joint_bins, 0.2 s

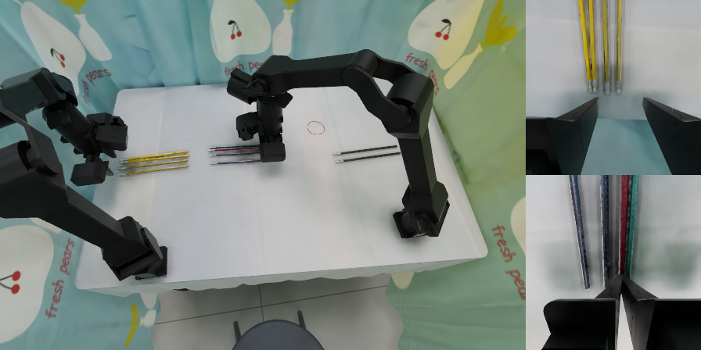R joints 48 126 95 -60 0 -38, 276 -7 19, -1 -2 -100, 100 -8 -1, 0. L joints 21 95 62 -60 0 111, 250 408 61, -5 -1 -100, -100 0 5, 50. Camera -125 73 634, 45 -7 -89, -15 -99 0

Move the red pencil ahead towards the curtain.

126 125 123 129 128 126 0 129 126 134 119 128 129 150
